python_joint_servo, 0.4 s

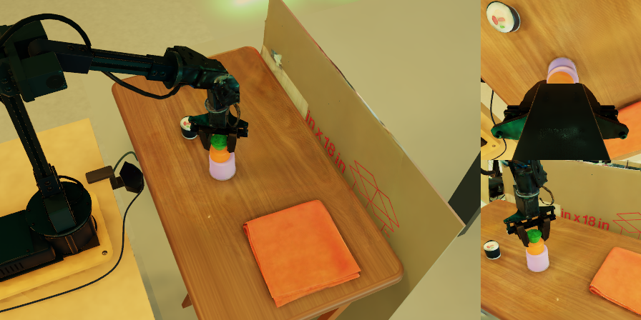R joints 4 1 27 -1 61 -55, 279 19 79, 1 0 -100, 85 -52 1, 29. Camera 87 -500 746, 25 56 -79, 91 -40 0
arm.servo_j([0.066, 0.014, 0.472, -0.011, 1.060, -0.954])
arm.gripper.move(0.029)

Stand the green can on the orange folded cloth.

arm.servo_j([0.067, 0.020, 0.477, -0.011, 1.051, -0.961])
arm.gripper.move(0.052)
